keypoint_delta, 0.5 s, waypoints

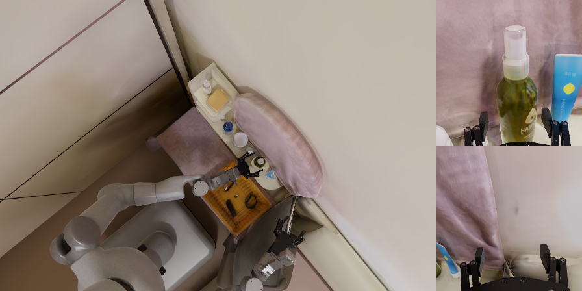R 269 1250 -162, 63 26 73, 75 2 -66, 71. L 152 1409 76, 89 18 42, 42 0 -91, 69. Camera 1577, 0 99 10, 100 0 0

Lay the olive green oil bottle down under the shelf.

L507497501473499559529499439
